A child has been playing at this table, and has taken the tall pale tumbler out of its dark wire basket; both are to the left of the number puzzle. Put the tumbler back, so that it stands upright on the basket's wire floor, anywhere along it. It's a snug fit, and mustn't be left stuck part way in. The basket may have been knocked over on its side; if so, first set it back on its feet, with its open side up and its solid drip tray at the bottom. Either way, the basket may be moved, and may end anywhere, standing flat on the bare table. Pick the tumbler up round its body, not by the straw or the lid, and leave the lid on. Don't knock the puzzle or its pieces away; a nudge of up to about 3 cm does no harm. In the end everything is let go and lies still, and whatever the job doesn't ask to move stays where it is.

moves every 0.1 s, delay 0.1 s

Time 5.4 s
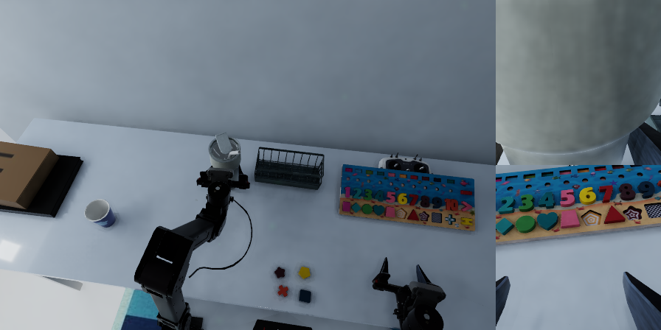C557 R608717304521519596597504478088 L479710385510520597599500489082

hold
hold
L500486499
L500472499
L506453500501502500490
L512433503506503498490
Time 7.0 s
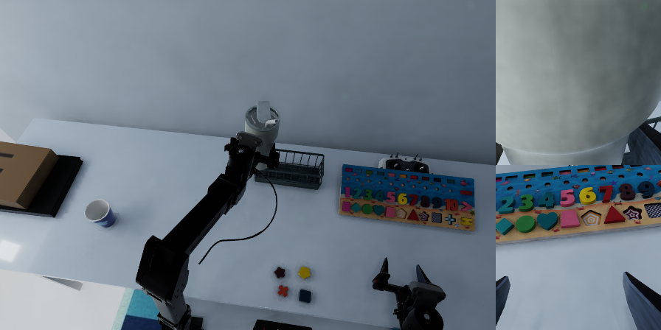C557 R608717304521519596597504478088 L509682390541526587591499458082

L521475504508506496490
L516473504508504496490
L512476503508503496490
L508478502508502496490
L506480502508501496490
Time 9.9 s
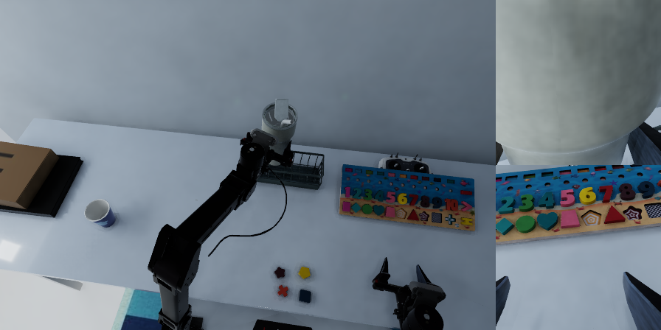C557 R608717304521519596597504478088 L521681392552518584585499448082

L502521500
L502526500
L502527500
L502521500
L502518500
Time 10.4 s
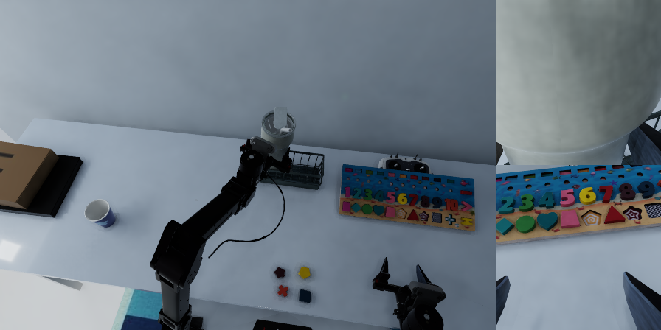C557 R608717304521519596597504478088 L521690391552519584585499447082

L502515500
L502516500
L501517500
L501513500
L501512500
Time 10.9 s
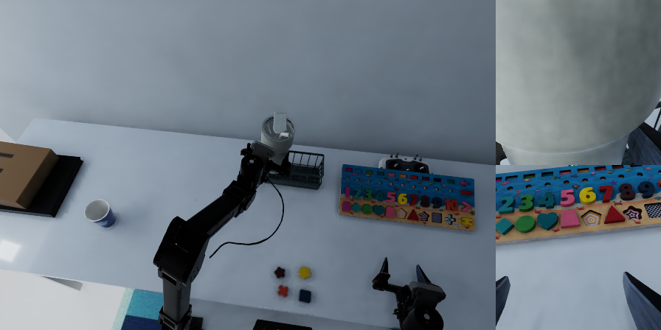C557 R608717304521519596597504478088 L521694391552518584585499447082

L501512500
L501515500
L501515499
L501511499
L501507499
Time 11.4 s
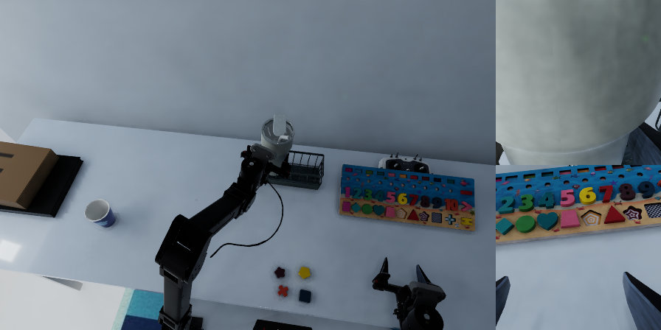C557 R608717304521519596597504478088 L521697391552518584585499447082

L501506500
L501506500
L501507500
L501506499
L500504499
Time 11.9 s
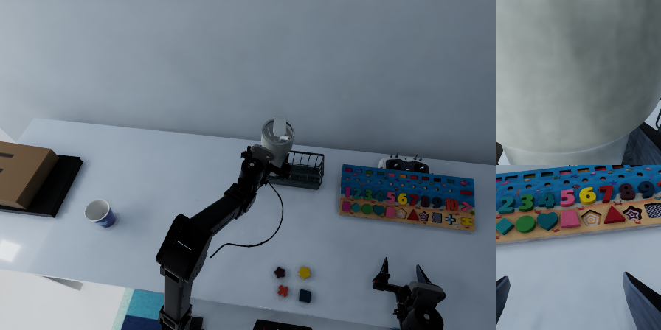C557 R608717304521519596597504478088 L522698391552518584585499447082

hold
hold
hold
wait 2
L500500500500500500514
L500500500500500500507
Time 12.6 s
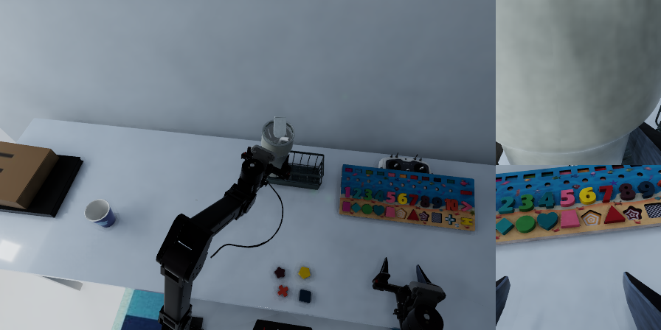C557 R608717304521519596597504478088 L522698391552518584585499447082

L500501500500500500506
L499514499495500503500
L499516499494500504500
L499513499495500503500
L495507491
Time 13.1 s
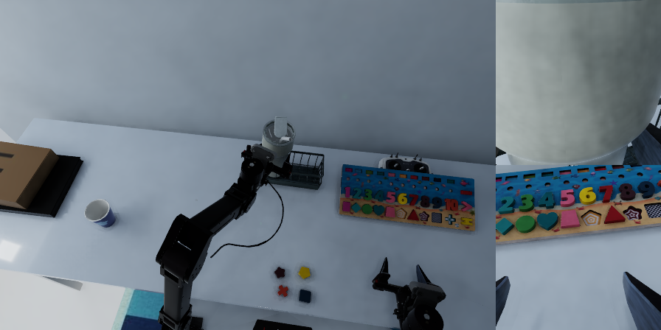C557 R608717304521519596597504478088 L522696391552516584585499447088

L491501484
L487496478
L485493476
L485494476
L486495477
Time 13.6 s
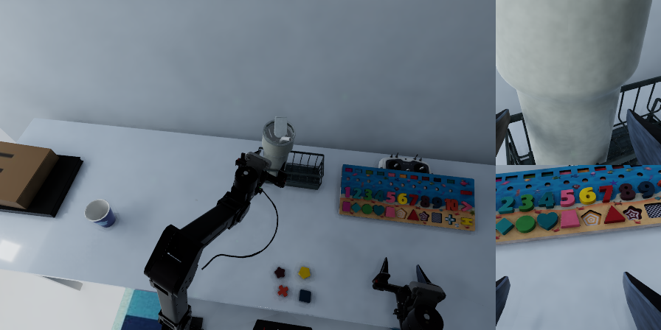C557 R608717304521519596597504478088 L516696383552519583585499447088

L488496480
L491497484
L493497488
L494498490
L495499492
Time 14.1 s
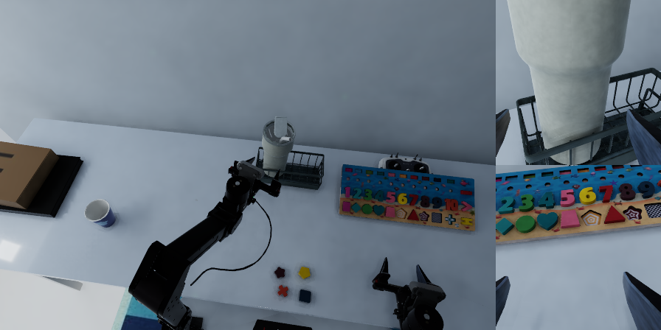C557 R608717304521519596597504478088 L512694374552518584585499447088

L495501493
L495502493
L495501493
L495501493
L497502495
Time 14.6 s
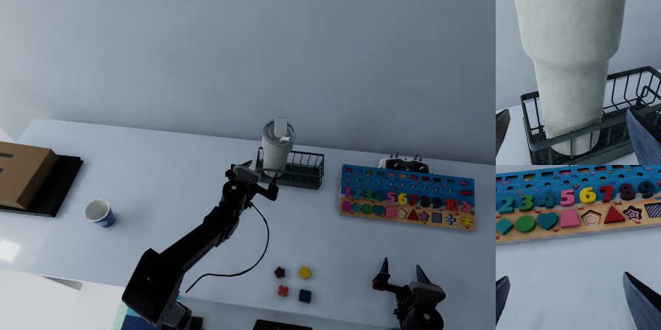C557 R608717304521519596597504478088 L510693371552517584585499447088

L498503498
L499503499
L500502500
L499502500
L499502500
hold
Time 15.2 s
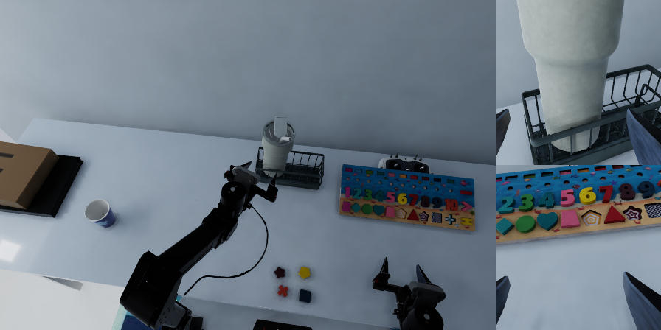C557 R608717304521519596597504478088 L509693370552518584585499448088

hold
hold
hold
hold
hold
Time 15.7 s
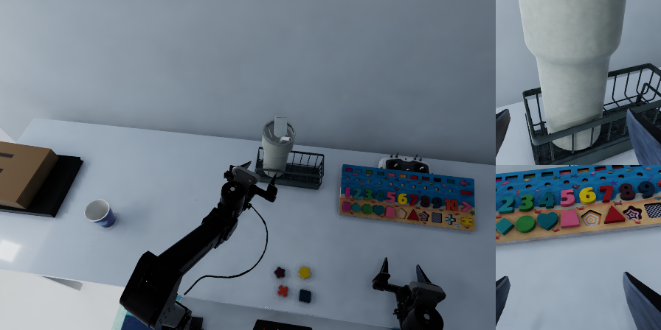C557 R608717304521519596597504478088 L509694370552518584585499448088

hold
hold
hold
hold
hold
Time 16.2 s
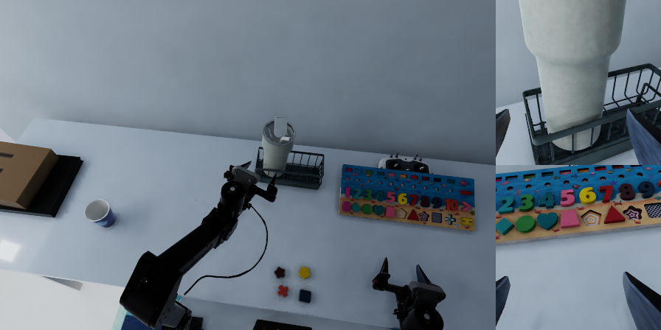C557 R608717304521519596597504478088 L509694370552518584585499448088

hold
hold
hold
hold
hold
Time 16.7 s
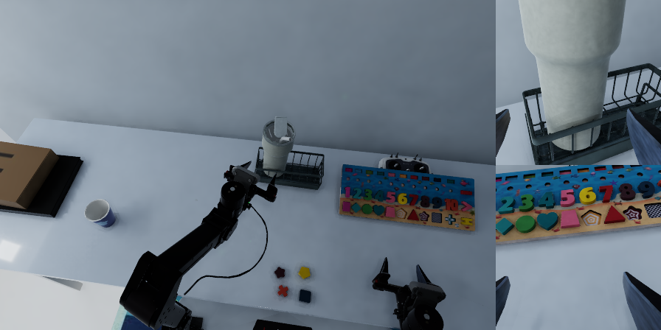C557 R608717304521519596597504478088 L509694370552518584585499448088

done
